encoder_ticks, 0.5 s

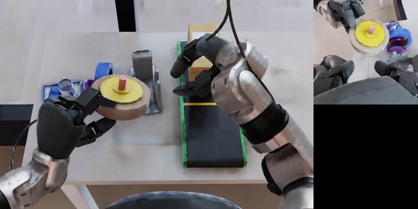R joints -55 -22 28 -2 -24 76 50, 334 -20 181, -24 73 -64, 96 10 -25, 35, tips -12 54 128, -13 97 125, -47 34 57. L joints -17 64 -51 -11 19 -6 67, 281 98 165, 43 -85 -31, 38 -15 91, 24, tips 24 62 120, 28 93 125, 51 33 44. Camera -14 10 694, 51 1 -86, 3 -100 0
1420,1798,2368,2025,1776,2907,2612,35,-12,54,128,-13,97,125,-47,34,57,1859,2774,1462,1927,2266,1984,2815,24,24,62,120,28,93,125,51,33,44

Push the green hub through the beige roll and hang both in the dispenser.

1619,1602,2247,1764,1702,3018,2608,40,-12,55,128,-13,96,125,-47,34,57,1513,2835,1454,1992,2279,1866,2340,0,24,62,120,28,93,125,51,33,44
